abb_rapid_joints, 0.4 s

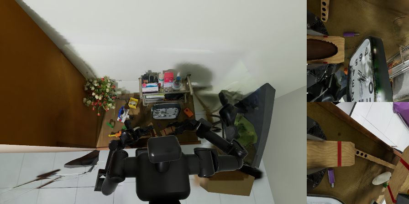R joints 1 -63 34 -122 5 0 53, 242 -104 67, -6 66 -75, 91 34 22, 54. L joints 30 25 5 -138 129 45 58, 248 50 159, 31 -72 -63, 33 -54 78, 54. Camera 72 40 1344, 33 -1 -94, -4 -100 0
T_ROB_R: MoveAbsJ [0.7,-62.6,34.3,-121.7,5.0,0.2,53.2], vmax, fine, tool0;
T_ROB_R: g_MoveTo 53.8;
T_ROB_L: MoveAbsJ [30.0,24.8,4.6,-138.3,128.6,44.9,57.8], vmax, fine, tool0;
T_ROB_L: g_MoveTo 53.9;

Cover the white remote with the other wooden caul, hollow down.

T_ROB_R: MoveAbsJ [4.8,-55.9,31.1,-96.2,2.4,-46.7,36.4], vmax, fine, tool0;
T_ROB_R: g_MoveTo 12.3;
T_ROB_L: MoveAbsJ [27.5,29.6,10.3,-133.9,106.1,67.3,25.6], vmax, fine, tool0;
T_ROB_L: g_MoveTo 12.6;
